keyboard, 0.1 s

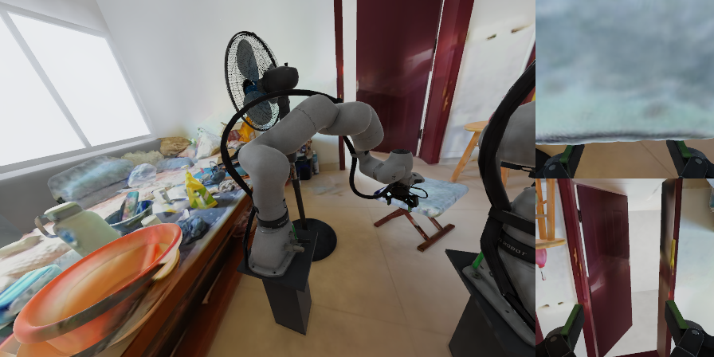R 1059 433 733, 15 7 99, -99 0 16, 91. L 606 632 759, 14 99 9, 52 0 -85, 91. Camera 883, -8 39 92, 98 20 0

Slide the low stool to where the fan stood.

-
